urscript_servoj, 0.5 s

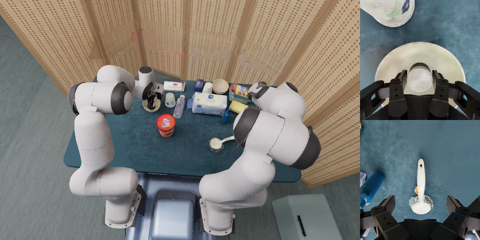R joints -2 2 -26 -137 16 122 -15, 394 -410 156, -13 32 -94, -93 -36 0, 85. L joints 4 31 -12 -118 11 148 31, 583 175 33, -1 0 -100, -100 0 1, 43. Camera -160 -39 1131, 50 1 -86, 6 -100 2
servoj([-0.0424, 0.0306, -0.4491, -2.3948, 0.2823, 2.1301, -0.2643]) # right
rq_move(1) # right
servoj([0.0773, 0.5385, -0.2011, -2.0606, 0.1862, 2.5780, 0.5380]) # left
rq_move(127) # left

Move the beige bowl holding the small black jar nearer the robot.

rq_move(0) # right
servoj([0.0872, 0.4276, -0.2163, -2.1139, 0.1631, 2.5534, 0.5481]) # left
rq_move(113) # left
